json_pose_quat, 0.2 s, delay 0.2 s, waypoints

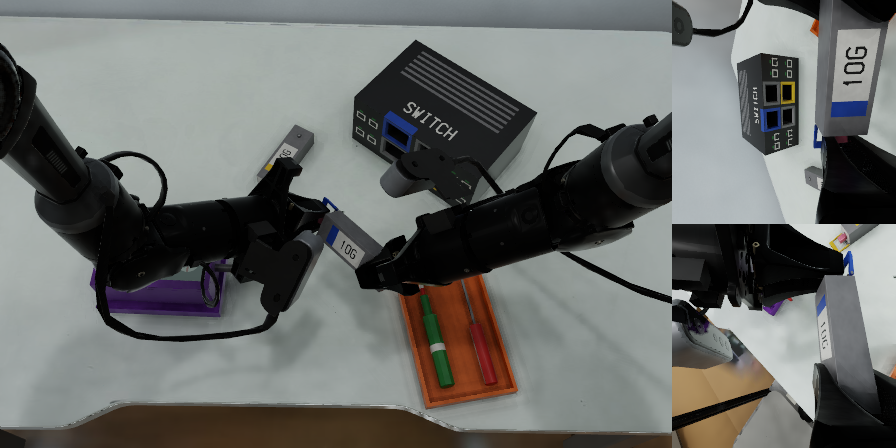R 265 -49 120, 8 68 -72, 52 -65 -55, 24. L 334 16 114, 45 -68 -58, -45 38 -81, 11. Camera 1 0 707, 48 -1 -88, 0 -100 1
{"right": {"position": [0.265, -0.049, 0.120], "rotation": [0.345, -0.898, -0.236, -0.137], "gripper": 0.024}, "left": {"position": [0.334, 0.016, 0.114], "rotation": [0.095, -0.327, 0.825, -0.450], "gripper": 0.011}}

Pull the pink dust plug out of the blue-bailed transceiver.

{"right": {"position": [0.267, -0.048, 0.122], "rotation": [0.349, -0.895, -0.238, -0.141], "gripper": 0.000}, "left": {"position": [0.349, 0.036, 0.114], "rotation": [0.094, -0.326, 0.828, -0.447], "gripper": 0.000}}
